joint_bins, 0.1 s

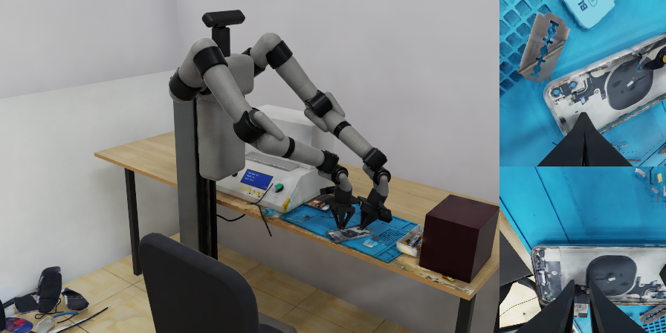R joints -44 1 -77 -64 -41 0 -65, 456 89 38, 0 1 -100, 49 87 1, 12. L joints -37 12 -39 -48 -12 55 -69, 498 164 14, -27 -28 -92, -64 -67 39, 0. Torso joints 680. Base. Camera 1152 -1367 822, -56 76 -34, 81 59 0

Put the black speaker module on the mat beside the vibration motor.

128 128 128 128 129 128 127 26 128 128 128 128 128 128 128 0 128 128 128 128
